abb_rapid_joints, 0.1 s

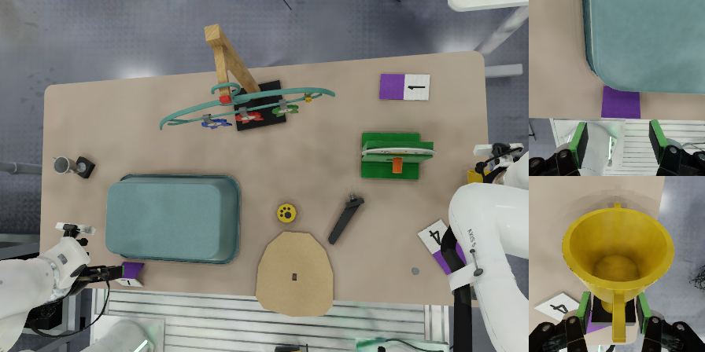R joints 20 3 -35 -130 -2 117 -10, 430 -533 30, -26 1 -96, -4 -100 -1, 55. L joints -44 -46 27 -160 18 110 -35, 275 322 106, -11 2 -99, 7 -100 -3, 70. Camera 467 -210 860, 5 19 -98, 1 -98 -19
T_ROB_R: MoveAbsJ [20.4,2.9,-35.4,-129.8,-2.1,116.7,-10.2], vmax, fine, tool0;
T_ROB_R: g_MoveTo 54.7;
T_ROB_L: MoveAbsJ [-43.8,-46.5,26.9,-159.8,18.5,110.5,-34.8], vmax, fine, tool0;
T_ROB_L: g_MoveTo 69.9;

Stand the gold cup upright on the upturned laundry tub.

T_ROB_R: MoveAbsJ [20.4,2.8,-35.3,-129.9,-2.7,116.7,-9.6], vmax, fine, tool0;
T_ROB_R: g_MoveTo 13.6;
T_ROB_L: MoveAbsJ [-42.0,-45.7,24.6,-155.5,18.9,107.3,-38.9], vmax, fine, tool0;
T_ROB_L: g_MoveTo 70.8;
